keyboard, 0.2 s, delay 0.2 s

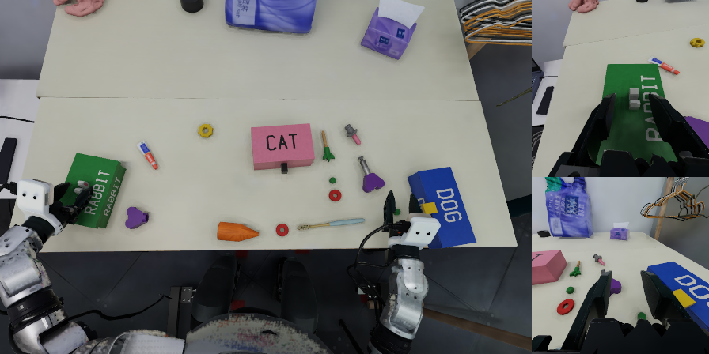R 310 597 127, 14 18 97, 99 -1 -14, 40. L -384 617 145, 16 57 80, 98 0 -20, 46. Camera 691, 3 96 27, 100 -3 0

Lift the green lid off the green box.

R> x1 L> f2 w1 x1
